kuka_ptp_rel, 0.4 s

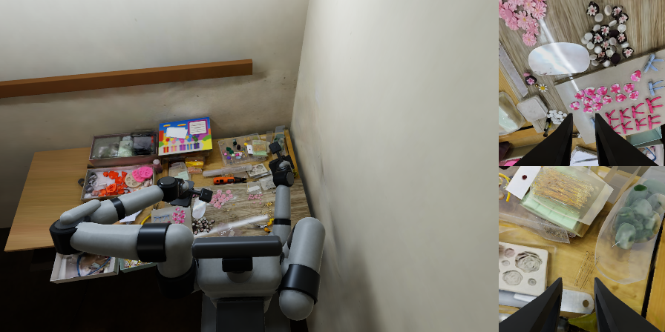R joints 9 -8 0 -115 -51 51 -54, 560 -149 29, 64 26 -72, 44 -90 6, 30. L joints -61 75 -78 -132 -9 38 -61, 324 213 122, 0 1 -100, -99 16 0, 20. Camera -188 -23 1191, 54 -1 -84, -2 -100 0

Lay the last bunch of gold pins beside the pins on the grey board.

R: PTP_REL {A1 -15.22, A2 -10.96, A3 6.87, A4 20.07, A5 3.35, A6 17.70, A7 19.36}
R: GRIP(31.1)
L: GRIP(20.4)
